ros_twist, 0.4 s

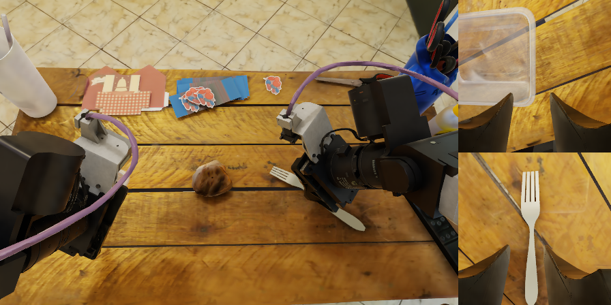R 245 -164 48, 31 41 -86, 78 -62 -2, 36. L 193 183 86, 51 -12 -85, -44 -89 -14, 40. Camera 67 1 563, 43 -4 -90, -4 -100 3

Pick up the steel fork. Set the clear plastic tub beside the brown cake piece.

right_twist: {linear: {x: 0.010, y: 0.000, z: -0.023}, angular: {x: 0.00, y: -0.01, z: 0.00}}
right_gripper: {position: 0.036}
left_twist: {linear: {x: 0.024, y: -0.009, z: -0.037}, angular: {x: -0.01, y: -0.02, z: 0.00}}
left_gripper: {position: 0.040}
